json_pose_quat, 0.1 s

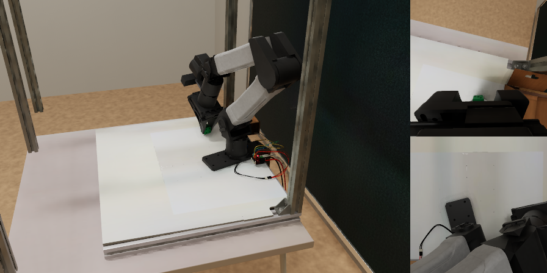R 160 11 19, 44 1 -90, 2 -100 0, 22. Camera -852 577 655, 76 -42 -50, -49 -87 -1
{"arm": {"position": [0.160, 0.011, 0.019], "rotation": [0.004, -0.974, -0.007, -0.227], "gripper": 0.022}}

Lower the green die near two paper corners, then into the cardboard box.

{"arm": {"position": [0.157, 0.005, 0.049], "rotation": [-0.005, -0.972, 0.017, -0.236], "gripper": 0.009}}
